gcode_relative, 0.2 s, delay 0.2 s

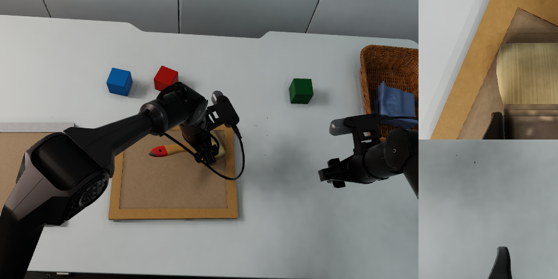R 251 -321 161, 17 3 -99, 20 -98 0, 63. L 357 -23 59, 7 -14 -99, -90 -44 -1, 74. Camera 3 1 852, 42 -5 -91, 0 -100 6

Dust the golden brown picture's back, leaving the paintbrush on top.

T1 G91 G1 X0.0 Y0.0 Z0.0 A0.0 B0.0 C0.0 S63.3
T2 G91 G1 X-1.1 Y20.8 Z0.1 A-0.1 B-0.1 C-0.1 S32.7
